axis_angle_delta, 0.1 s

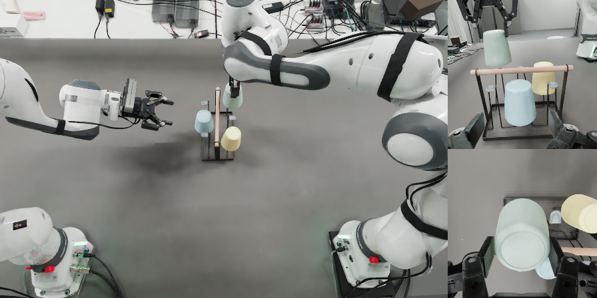R 502 -71 255, 0 0 -100, -100 0 0, 58. L 443 149 186, 0 -95 -31, -100 0 0, 79. Camera -69 -8 1029, 40 -3 -92, -3 -100 2

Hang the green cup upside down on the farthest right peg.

right position: 0.1 0.0 -0.5; rotation: -0.84 -0.47 0.29 0.1; gripper: 1.9
left position: 0.0 0.0 0.0; gripper: 7.9
